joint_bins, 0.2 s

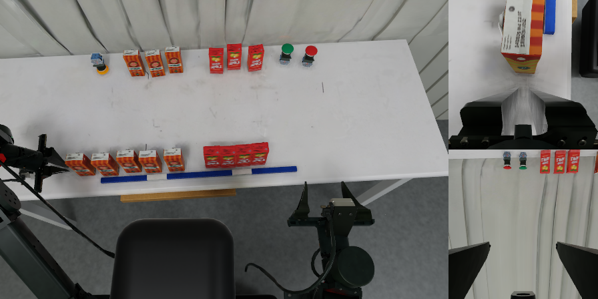R joints -12 12 3 4 -12 -1, 253 -269 261, 100 -1 -8, 1 100 0, 79. L joints 35 148 113 -70 26 -58, 392 423 35, 7 -50 -86, -99 -11 -2, 13. Camera 61 -48 927, 39 -1 -92, -2 -100 0

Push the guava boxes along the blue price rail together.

128 128 128 128 128 128 242 125 132 134 125 126 130 35
